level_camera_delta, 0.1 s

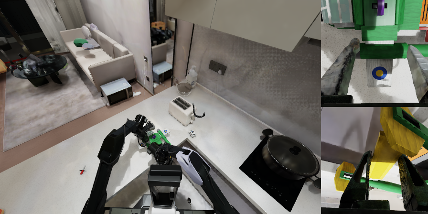R 33 885 368, 14 95 29, -90 -1 44, 31. L -99 846 507, 31 93 21, 53 1 -85, 65. Camera 966, 0 72 70, 100 0 0

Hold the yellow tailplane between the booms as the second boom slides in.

R500500500500500500486 L498503501500500500501
